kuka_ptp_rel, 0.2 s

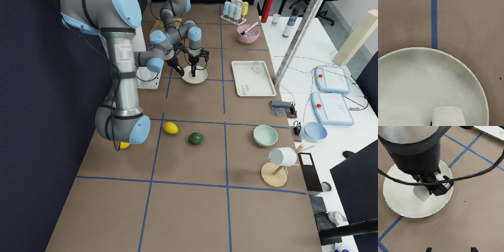R joints 14 -79 130 -79 82 41, 298 -152 182, 32 26 -91, 63 -77 0, 48. L joints -24 -142 -85 -87 -106 -73, 378 -22 65, 0 -1 -100, -1 -100 1, 30. Camera 418 -1120 1000, -4 56 -82, 100 7 0

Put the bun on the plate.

R: GRIP(47.9)
L: PTP_REL {A1 -0.03, A2 -0.31, A3 1.58, A4 -1.24, A5 -0.01, A6 0.01}
L: GRIP(30.1)
